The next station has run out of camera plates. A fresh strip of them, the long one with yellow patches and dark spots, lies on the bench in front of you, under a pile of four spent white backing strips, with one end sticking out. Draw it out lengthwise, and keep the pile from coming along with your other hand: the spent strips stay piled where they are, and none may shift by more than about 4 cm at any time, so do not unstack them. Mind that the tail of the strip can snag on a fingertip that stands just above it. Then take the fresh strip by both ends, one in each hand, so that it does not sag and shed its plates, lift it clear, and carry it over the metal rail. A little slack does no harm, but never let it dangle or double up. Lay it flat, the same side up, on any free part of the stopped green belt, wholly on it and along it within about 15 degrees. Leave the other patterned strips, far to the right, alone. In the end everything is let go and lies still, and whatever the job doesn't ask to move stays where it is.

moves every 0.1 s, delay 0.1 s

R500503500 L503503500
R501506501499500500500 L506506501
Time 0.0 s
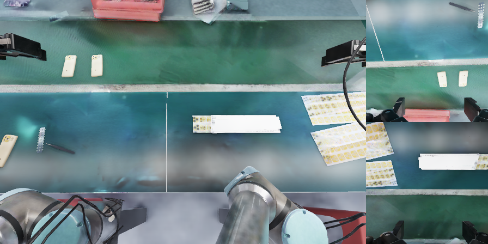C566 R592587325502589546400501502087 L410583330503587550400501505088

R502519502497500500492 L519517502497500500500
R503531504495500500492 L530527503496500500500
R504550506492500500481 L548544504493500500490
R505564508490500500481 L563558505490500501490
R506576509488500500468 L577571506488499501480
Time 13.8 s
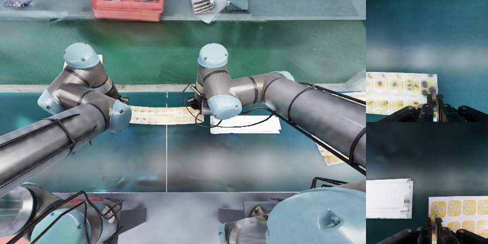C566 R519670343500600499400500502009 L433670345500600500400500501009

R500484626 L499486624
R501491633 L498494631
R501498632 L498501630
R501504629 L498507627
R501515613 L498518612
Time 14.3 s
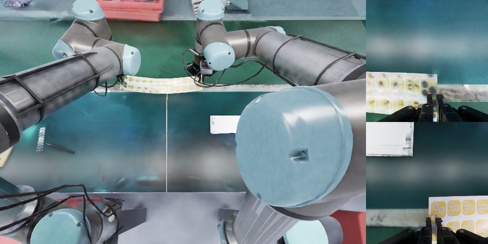C566 R520667381500600499400500502009 L434666383500600500400500501009

R501525599 L498528598
R501535574 L498538572
R501542553 L498544552
R501544533 L499546531
R500543520 L499545518
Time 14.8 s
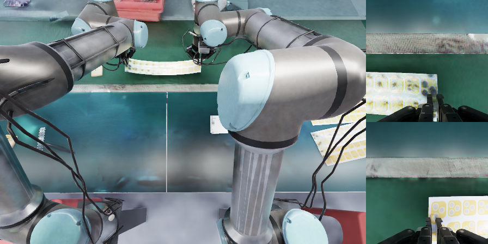C566 R520675404500600499400500502009 L434674406500600500400500501009

R501537511 L499540509
R501531506 L498534504
R501522504 L498525502
R501516502 L498519500
R501510501 L499512500
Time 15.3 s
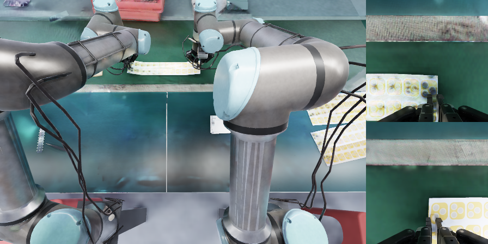C566 R520687408500600499400500502009 L433686409500600500400500501009

R500505501 L500508499
R500502501 L500505499
L500503499
L500502499
hold
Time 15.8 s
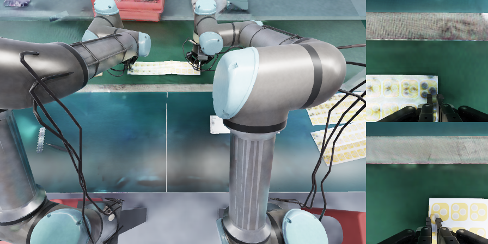C566 R521688408500600499400500502009 L433687409500600500400500501009

hold
hold
R500499500500499500523 L500500500500500500524
R500499500500499500523 L500500500500500500524
R500496500500500500523 L500496500500500500524
R500493500500500500523 L500493500500500500524
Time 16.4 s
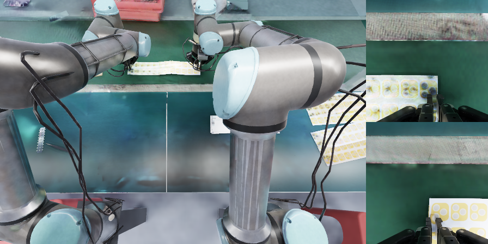C566 R521688408500600500400500501012 L433688409500600500400500501018

R500479500500500500520 L500479500500500500514
R500465500 L500465500
R500451501 L501450502
R500442500 L501441502
R500443500 L500441502
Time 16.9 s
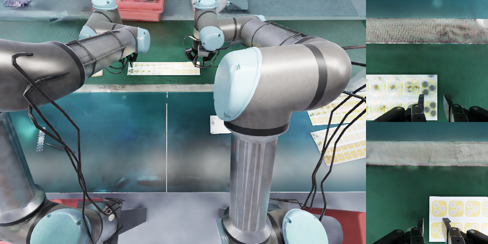C566 R520682408500600499400500501032 L433682409500600499400500501032

R500446500 L500444501
R500458500 L500456501
R500469500 L500467501
R500480500 L500478501
R500488500 L500486501
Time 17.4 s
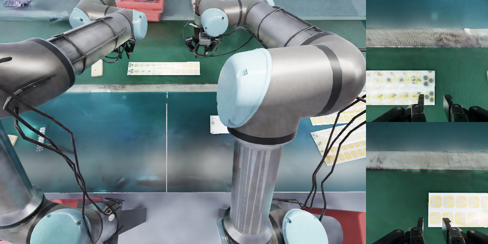C566 R520668408500600499400500501032 L433668409500600499400500501032

R500492500 L500490501
R500495500 L500493501
R500497500 L500495501
L500497501
hold
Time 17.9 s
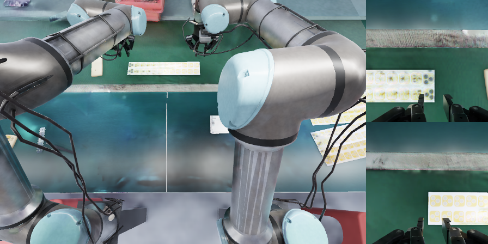C566 R520665408500600499400500501032 L433665409500600500400500501032

hold
hold
hold
hold
hold
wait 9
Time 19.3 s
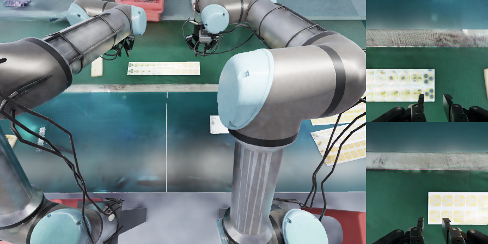C566 R520665408500600500400500501032 L433665409500600500400500501032

done
